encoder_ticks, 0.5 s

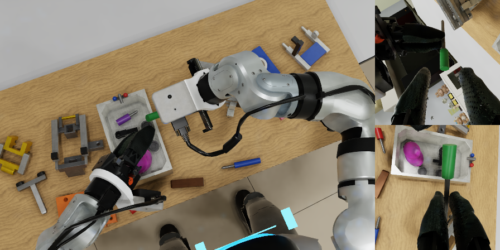R joints -80 -40 48 -7 26 64 61, 310 7 193, 18 51 -84, 97 3 23, 5. L joints -20 72 1 -33 29 -31 -37, 279 78 220, 61 -73 -31, 21 53 -83, 30. Camera 85 78 951, 24 -10 -97, -38 -92 0
1137,1590,2595,1971,2343,2774,2737,5,1824,2865,2064,1678,2382,1696,1627,30

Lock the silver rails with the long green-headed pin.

1137,1590,2595,1971,2343,2775,2737,0,1765,2820,1984,1701,2425,1713,1623,30
